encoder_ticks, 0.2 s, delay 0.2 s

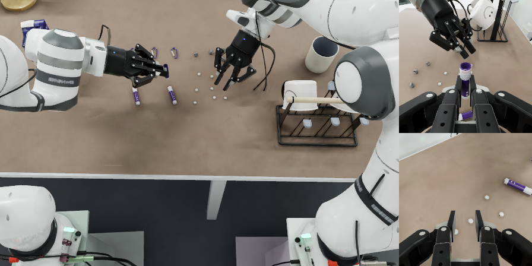R joints 5 26 14 -106 36 97 -138, 426 -93 65, -63 47 -62, 60 80 -1, 29. L joints 3 -6 -25 -145 -91 120 135, 422 76 133, 6 -91 -41, -100 -6 0, 12. Camera -146 -27 998, 40 0 -91, 2 -100 1
2102,2340,2204,842,2455,3147,477,29,2088,1981,1760,399,1008,3411,3580,12

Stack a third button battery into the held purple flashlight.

2107,2341,2200,804,2426,3195,440,29,2088,1981,1760,399,1008,3411,3580,0
